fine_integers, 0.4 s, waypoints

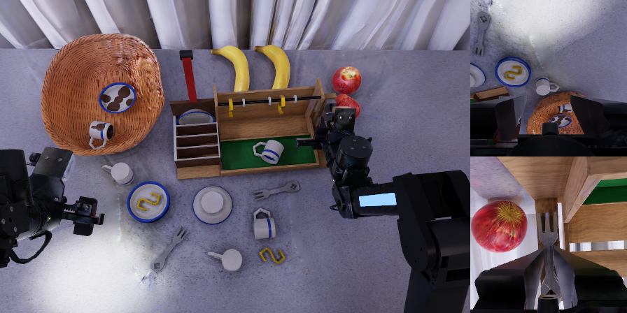R 551 -246 72, 94 -2 -34, 4 100 6, 11. L 341 289 200, 35 -2 -94, 22 97 7, 62. Camera 156 18 804, 40 -5 -92, -9 -100 1
55123,-24593,7171,827,19147,309,1115,34114,28905,20040,3305,27633,374,6198

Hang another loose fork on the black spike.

49258,-23695,8709,1808,19927,1348,2260,34105,28892,20037,3294,27629,371,6246
